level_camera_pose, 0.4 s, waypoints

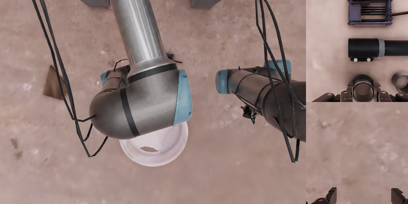R 387 1076 -175, -1 100 0, -18 0 -98, 88. L 28 1252 -153, -1 100 0, 98 1 -18, 35. Camera 1282, 1 98 -18, 100 -1 0
R597769206499600500482500402088 L507813212499600500598501482035

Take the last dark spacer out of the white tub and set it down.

R599768206501600500482500402087 L507814212499600500598501482000
